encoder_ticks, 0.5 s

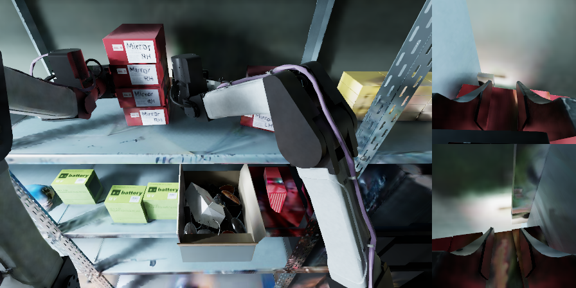R joints 38 125 97 19 34 97, 552 96 70, 99 7 -14, -14 2 -99, 40. L joints 8 101 65 29 4 -90, 545 281 85, 99 8 -13, 12 2 99, 39. Camera -94 -2 338, 78 -2 -63, -2 -100 1
2479,3471,3148,2259,2430,3154,40,2138,3200,2787,2379,2089,1025,39

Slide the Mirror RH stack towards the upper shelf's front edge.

2479,3504,3158,2283,2433,3134,39,2133,3238,2758,2442,2090,1025,39
